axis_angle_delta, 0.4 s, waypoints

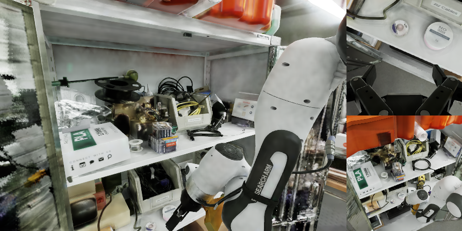R 609 215 94, 44 23 -87, 47 -88 0, 88. Camera 172 452 572, 87 -45 -21, -46 -89 0

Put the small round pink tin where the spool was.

position: 0.1 0.0 -0.2; rotation: 0.66 0.24 -0.71 0.2; gripper: 8.9
